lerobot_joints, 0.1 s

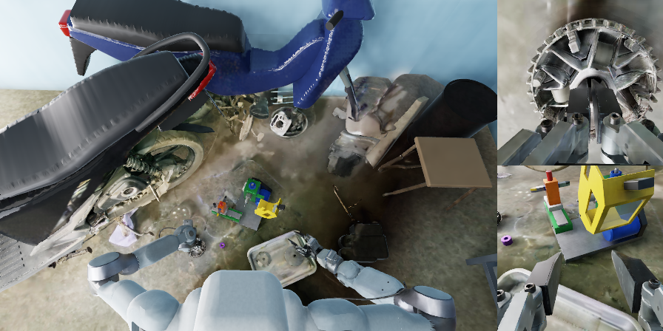R joints -40 15 -58 96 48 34 -5, 342 -217 225, 58 69 -42, 77 -64 0, 46. L joints 30 -41 54 -84 -115 29 -44, 313 271 21, 0 0 -100, 9 -100 0, 4. Camera 58 -6 1557, 44 0 -90, 2 -100 1
{"right_j1.pos": -40.0, "right_j2.pos": 15.2, "right_j3.pos": -57.7, "right_j4.pos": 95.7, "right_j5.pos": 47.7, "right_j6.pos": 34.4, "right_j7.pos": -5.2, "right_grip.pos": 45, "left_j1.pos": 29.5, "left_j2.pos": -40.6, "left_j3.pos": 53.6, "left_j4.pos": -83.9, "left_j5.pos": -114.8, "left_j6.pos": 28.6, "left_j7.pos": -44.1, "left_grip.pos": 4}

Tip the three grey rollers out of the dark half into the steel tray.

{"right_j1.pos": -40.0, "right_j2.pos": 15.2, "right_j3.pos": -57.7, "right_j4.pos": 95.7, "right_j5.pos": 47.7, "right_j6.pos": 34.4, "right_j7.pos": -5.2, "right_grip.pos": 46, "left_j1.pos": 29.5, "left_j2.pos": -40.6, "left_j3.pos": 53.7, "left_j4.pos": -84.1, "left_j5.pos": -114.8, "left_j6.pos": 28.5, "left_j7.pos": -44.3, "left_grip.pos": 22}
